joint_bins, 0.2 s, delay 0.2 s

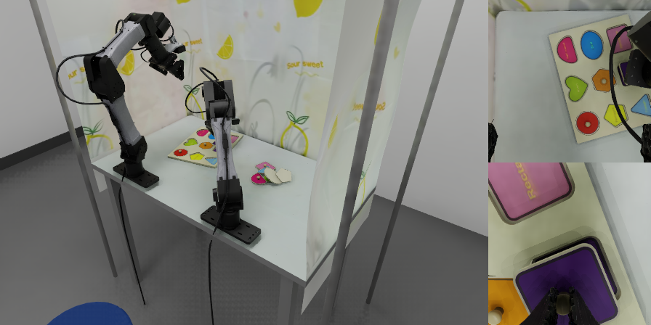R joints 45 134 113 -60 6 56, 356 109 49, 18 4 -98, -19 -98 -7, 10. L joints 11 76 100 -84 7 11, 274 267 325, 49 -1 -87, -3 -100 0, 94. Camera -633 -763 787, 67 51 -54, 60 -80 0

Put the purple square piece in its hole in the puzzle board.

128 128 128 128 128 128 0 128 128 128 128 128 128 255
